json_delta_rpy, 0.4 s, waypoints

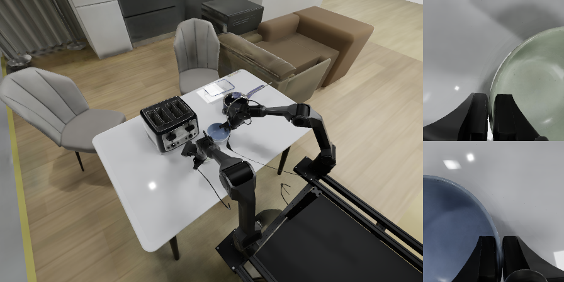R 481 -60 47, 40 6 -91, -25 -95 -18, 3. L 414 198 55, 30 -6 -95, 44 -88 19, 4. Camera -25 486 893, 47 -39 -79, -64 -77 0

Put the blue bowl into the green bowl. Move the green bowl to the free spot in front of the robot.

{"right": {"position": {"x": 3.2, "y": -18.5, "z": 47.4}, "rotation": {"roll": 0.6, "pitch": -0.8, "yaw": 0.0}, "grip": 0.00}, "left": {"position": {"x": -1.9, "y": -4.3, "z": 20.9}, "rotation": {"roll": 0.2, "pitch": 0.5, "yaw": 0.2}, "grip": 0.00}}
